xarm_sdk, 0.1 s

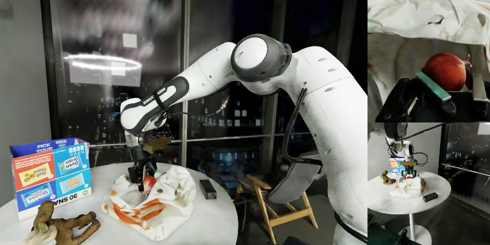R 611 125 80, -20 -11 -97, -42 91 -2, 70. Camera 7 468 429, 75 -65 -13, -66 -75 2
arm.set_servo_cartesian([610.7, 125.5, 79.7, -179.0, -13.2, -155.5])
arm.set_gripper_position(683)

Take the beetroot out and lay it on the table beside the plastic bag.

arm.set_servo_cartesian([609.7, 131.3, 144.1, -180.2, -14.3, -155.8])
arm.set_gripper_position(294)
